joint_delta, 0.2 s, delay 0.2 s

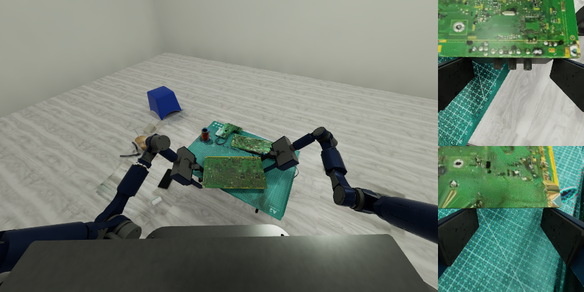R joints -54 79 103 -50 39 97 -103, 592 -250 18, 3 62 -79, 100 -4 0, 69. L joints -113 -105 112 -81 -25 94 62, 515 80 18, -2 -54 -84, -100 3 0, 86. Torso joints 36. Base. Camera 118 -4 681, 68 -1 -73, -2 -100 0

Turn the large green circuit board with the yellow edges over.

R502494503498503510498501 L501507495492492504509500 B500500500
